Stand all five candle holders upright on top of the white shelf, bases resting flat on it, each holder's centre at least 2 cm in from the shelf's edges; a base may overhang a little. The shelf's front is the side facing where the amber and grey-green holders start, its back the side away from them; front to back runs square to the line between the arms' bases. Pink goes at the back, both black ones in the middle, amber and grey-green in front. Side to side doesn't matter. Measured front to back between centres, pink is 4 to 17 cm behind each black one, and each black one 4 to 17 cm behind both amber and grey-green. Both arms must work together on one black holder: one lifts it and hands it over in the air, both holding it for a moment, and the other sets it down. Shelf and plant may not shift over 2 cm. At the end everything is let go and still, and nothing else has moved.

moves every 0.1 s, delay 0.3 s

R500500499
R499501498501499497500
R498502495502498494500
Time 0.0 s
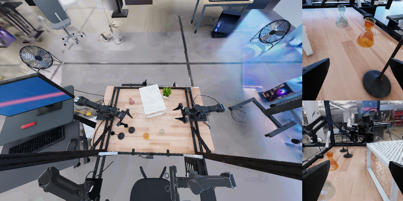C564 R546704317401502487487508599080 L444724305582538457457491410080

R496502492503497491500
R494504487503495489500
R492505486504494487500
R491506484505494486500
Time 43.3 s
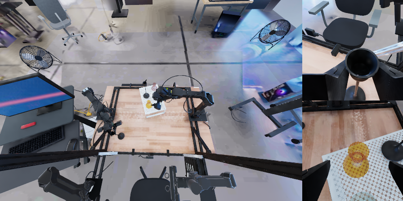C564 R496690344429570509512500599080 L418700270529553420406499465025

L503495502500498500490
L506489504500497500490
L517479511500492500490
L526472518500488500490
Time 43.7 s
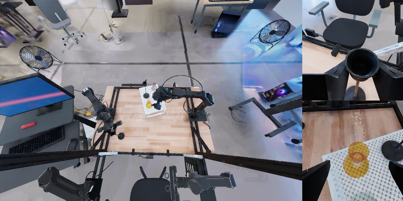C564 R496690344429570509512500599080 L418700270529553420406499465025

L533467523500484500490
L537465525500482500490
L538465526500481500490
L538465526500481500490
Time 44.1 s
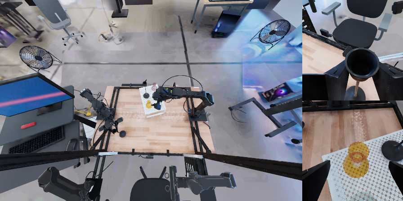C564 R496690344429570509512500599080 L426691276539553425412498453025

L537465526499481499490
L537465526500480499490
L537465525500480500490
L536465525500480500490
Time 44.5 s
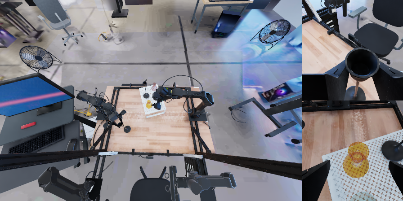C564 R496690344429570509512500599080 L441678286557553437426499432025

L535465525500481500490
L535464525500481499490
L535462525500481499490
L536462524500481500490
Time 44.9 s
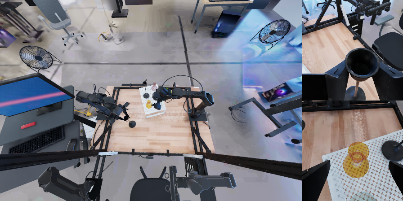C564 R496690344429570509512500599080 L456664296572553455448499415025

L533462523500484500490
L530464522500488500490
L517478513500494499490
L505492504
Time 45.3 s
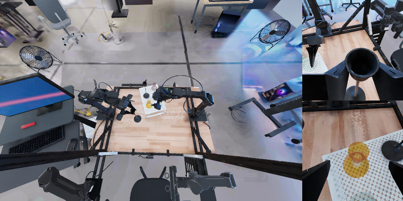C564 R496690344429570509512500599080 L470650305581554476471500404025

hold
hold
hold
R486482483501496507500
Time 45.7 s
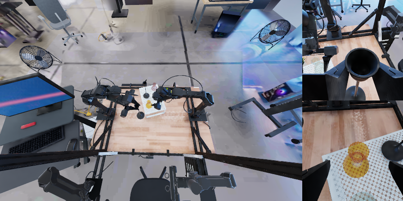C564 R496690344429570509512500599080 L476643309583554482479500402025

R461438440502486522500
R453401401501479534500
R469410410498483530500
R489457455498492514500
R498491493499499503500
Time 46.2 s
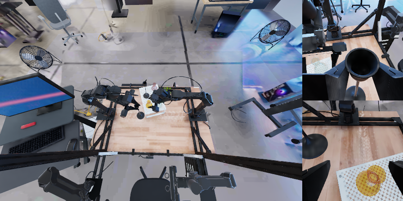C564 R486675329417556501500499600080 L476643309583553482479500402025

R499503502
hold
hold
hold
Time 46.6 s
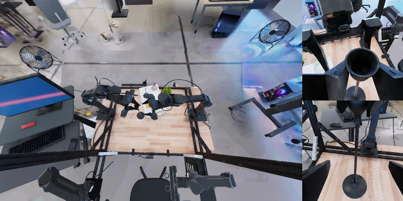C564 R479658313408539491490499599080 L476643309583553482479500402025

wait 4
R496501499500500500490
R492500497500499500490
R489500496500499500483
R489499497500500500488
R490499497500500500482
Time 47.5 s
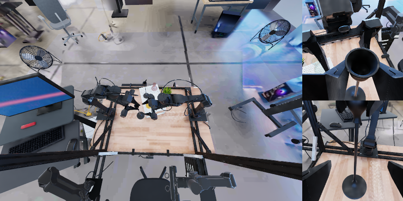C564 R478658312408538491490499599074 L476643309583553482479500402025

R490499497500500500488
R490500498500500500483
R490501499500500500488
R493501499500500500493
